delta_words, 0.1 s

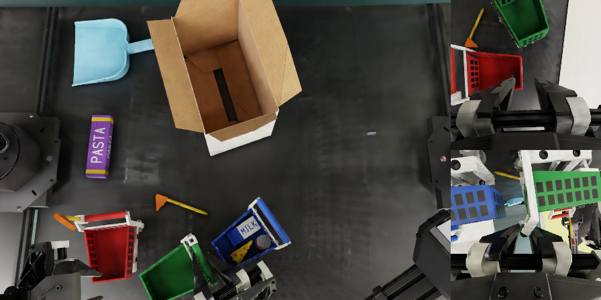R -54 674 -25, -52 47 72, -85 -18 -50, 11. L -234 667 -64, 49 87 6, 12 -1 -99, 29. Camera 802, -3 97 24, 100 3 0

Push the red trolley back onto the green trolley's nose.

R right 0 close 11 L right 5 down 12 away 4 tipaway 0 close 1
